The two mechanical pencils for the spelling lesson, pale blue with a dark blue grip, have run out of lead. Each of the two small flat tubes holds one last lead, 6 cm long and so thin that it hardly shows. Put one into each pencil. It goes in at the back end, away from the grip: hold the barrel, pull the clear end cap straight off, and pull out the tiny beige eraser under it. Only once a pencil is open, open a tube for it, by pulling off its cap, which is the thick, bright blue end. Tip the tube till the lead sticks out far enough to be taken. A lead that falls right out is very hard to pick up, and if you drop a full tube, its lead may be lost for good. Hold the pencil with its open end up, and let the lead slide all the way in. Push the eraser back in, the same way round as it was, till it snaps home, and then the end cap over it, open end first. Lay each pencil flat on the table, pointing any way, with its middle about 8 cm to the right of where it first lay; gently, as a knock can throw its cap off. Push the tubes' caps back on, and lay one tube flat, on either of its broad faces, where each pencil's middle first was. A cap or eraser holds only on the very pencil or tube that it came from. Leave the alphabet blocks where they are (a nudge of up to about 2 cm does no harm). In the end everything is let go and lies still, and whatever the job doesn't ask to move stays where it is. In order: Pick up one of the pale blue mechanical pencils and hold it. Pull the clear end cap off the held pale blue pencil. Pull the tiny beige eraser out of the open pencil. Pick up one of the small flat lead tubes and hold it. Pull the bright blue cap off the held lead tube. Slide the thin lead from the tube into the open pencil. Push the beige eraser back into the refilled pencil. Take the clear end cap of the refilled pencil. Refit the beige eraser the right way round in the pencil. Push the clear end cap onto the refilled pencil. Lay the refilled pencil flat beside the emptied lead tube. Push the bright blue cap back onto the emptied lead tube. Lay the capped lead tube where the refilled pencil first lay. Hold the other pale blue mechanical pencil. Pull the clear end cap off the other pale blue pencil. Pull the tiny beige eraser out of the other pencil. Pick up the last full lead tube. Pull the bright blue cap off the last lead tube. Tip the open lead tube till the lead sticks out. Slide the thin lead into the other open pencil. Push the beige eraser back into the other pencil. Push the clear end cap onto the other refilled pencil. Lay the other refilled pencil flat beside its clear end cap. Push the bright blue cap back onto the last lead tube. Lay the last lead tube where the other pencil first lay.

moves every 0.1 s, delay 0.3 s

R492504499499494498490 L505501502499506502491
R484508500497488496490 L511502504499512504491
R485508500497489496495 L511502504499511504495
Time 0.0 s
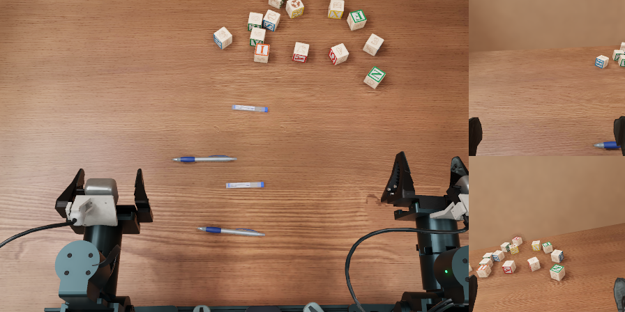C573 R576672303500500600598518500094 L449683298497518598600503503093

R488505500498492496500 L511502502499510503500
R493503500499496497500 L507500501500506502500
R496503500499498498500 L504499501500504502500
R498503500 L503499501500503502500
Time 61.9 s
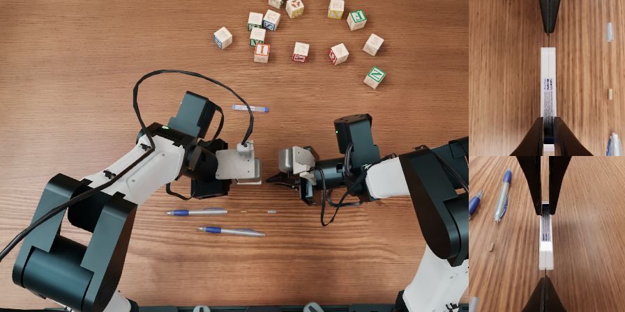C573 R516721304410544498500504600000 L500719304550586500502499400010

R517494504506498502500
R513492506508498503500
R510490508509497503500 L499500502
R509490508508497504500
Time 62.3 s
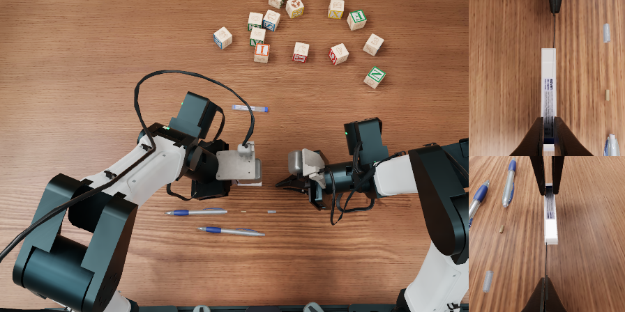C573 R521722302411546497502509600000 L500719303551586499501498400010

R508489508508498504500
R508489508508498504500
R505490508506498504500
R505490509507499504500
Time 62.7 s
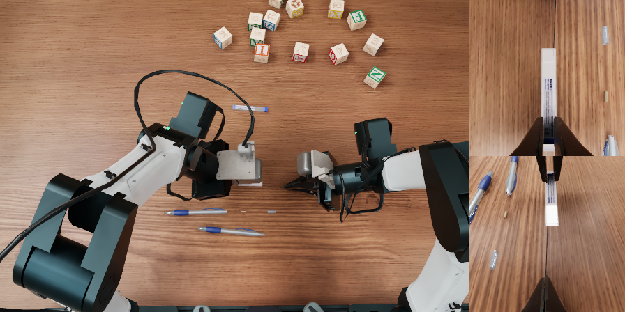C573 R525723301412547497501509600000 L500718303551586499501498400010

R506490513508500504500 L498501499
R506490513506500504500
R504491511506500503500
R501491512506499503500
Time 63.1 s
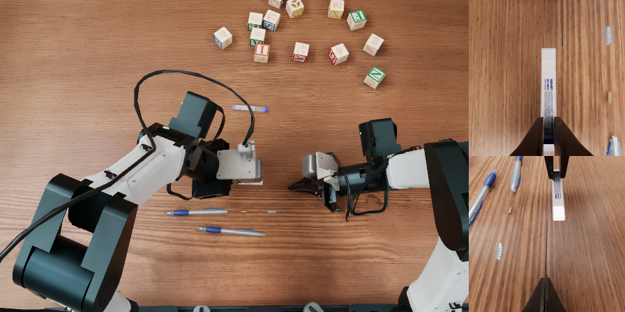C573 R527722301411546497500508600000 L500718304551586500501499400010

R501492510505500503500
R501492511505500503500
R501492510505500503500
R501493509504500503500
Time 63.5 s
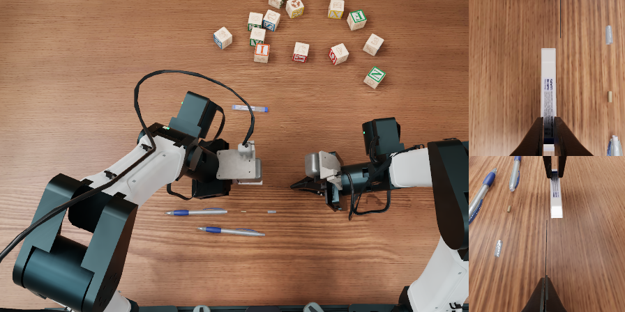C573 R528722301411546497500507600000 L500718304551586500501499400010

R501495505502500502500
R500497502
hold
hold
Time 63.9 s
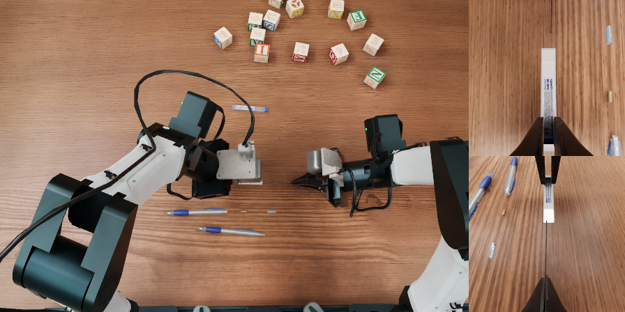C573 R528720303410544498500504600000 L500718304551586500501499400010

hold
R501499499 L500502500
R502497499 L500504500
R505492499 L500509500
R507488500 L500514500
R508484504504499500500 L499517498
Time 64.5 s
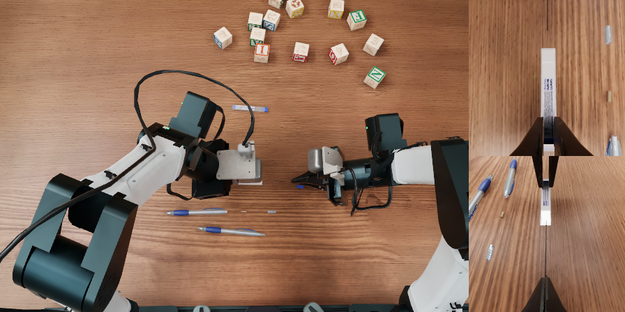C573 R528720304410543499500504600000 L500718303551586500501499400010

R507483505505499500500 L498521493497500502500
R505486505506499500500 L497519492496500502514
R504489505505499500500 L497516493497500502500
R502493504504499500500 L498514493497500501514
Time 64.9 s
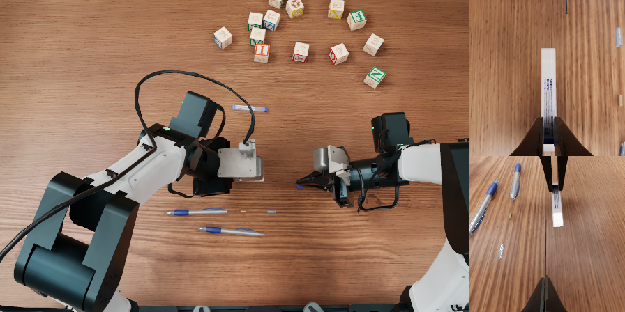C573 R531717303410544497501508600000 L501719305552585502501502400010

R501495503504499500500 L498513493497500501507
R500496502 L498512493497500501500
R500496502 L498512493497500501500
R500496502 L498509493496500501500
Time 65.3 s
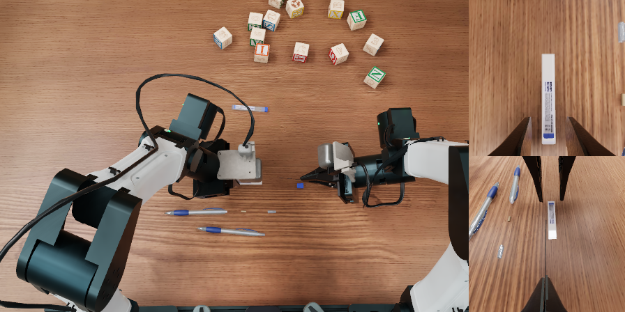C573 R532715304410544498500505600000 L501721305552586502501502400027

R500497502 L498504493496500501500
R500497501 L496495494498501500500
L494488493499501498500
L483486489501502495500
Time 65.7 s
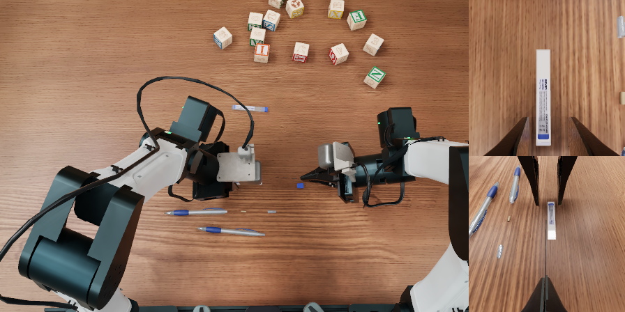C573 R532714304410544498500503600000 L500722304551586501501500400029

L474484484503502491500
L476487483503503491500
L478491482503504491500
L481493483503504491500
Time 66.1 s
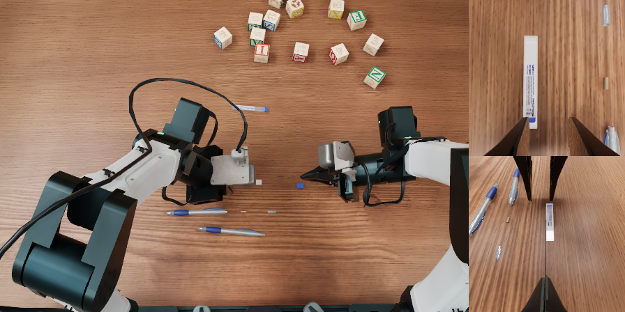C573 R532714304410544499499502600000 L496721301551586499502497400029

L481494484503504492500
L486494487503504492500
L489494490503504493500
L493494492503503494500
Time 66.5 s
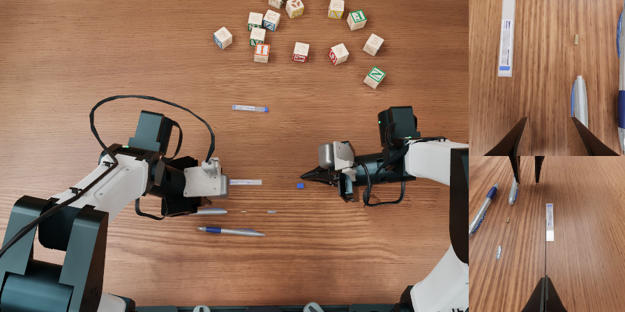C573 R532714304410544499499502600000 L487720296556583500503497400029

L495494494503503495500
L495494495503502495500
L495495495502501496500
L495495495502501496500
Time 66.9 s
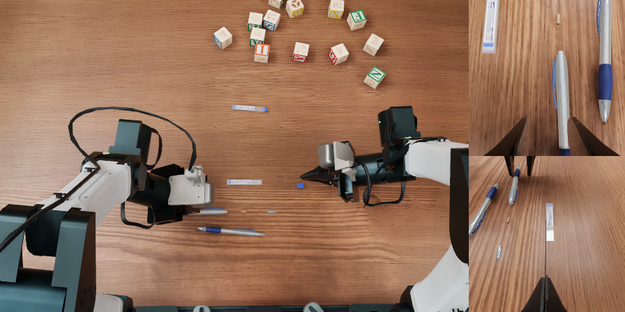C573 R532714304410544499500502600000 L482721292560580499502497400029

L495495495502500496500
L495495496502500496500
L498494497502501497500
L501494498502501497500
